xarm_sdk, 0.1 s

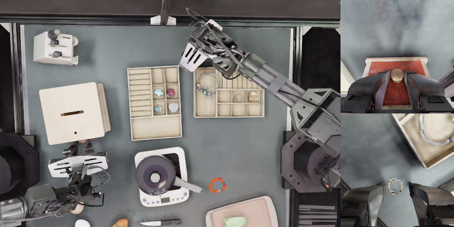R 343 -91 12, 1 -1 -100, -82 57 -1, 35. L 67 233 58, 44 7 -90, -13 99 2, 22. Camera 211 39 868, -7 -7 -99, -1 -100 7
right.set_servo_cartesian([343.5, -91.1, 12.4, -179.3, -0.4, -124.6])
right.set_gripper_position(542)
left.set_servo_cartesian([66.7, 233.2, 58.2, 178.9, 26.3, -172.7])
left.set_gripper_position(341)

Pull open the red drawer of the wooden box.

right.set_servo_cartesian([344.0, -92.0, 10.4, -179.7, -0.6, -124.3])
right.set_gripper_position(554)
left.set_servo_cartesian([30.3, 228.1, 58.5, 178.9, 26.0, -173.3])
left.set_gripper_position(0)
